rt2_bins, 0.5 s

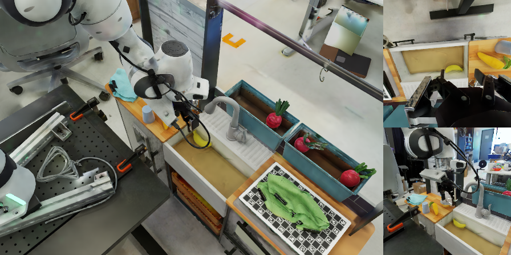R 538 -99 130, 3 -2 -100, 4 100 -2, 71. Camera 145 -595 1044, 36 42 -83, 75 -66 -1

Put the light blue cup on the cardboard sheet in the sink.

0 121 177 124 131 131 126 45
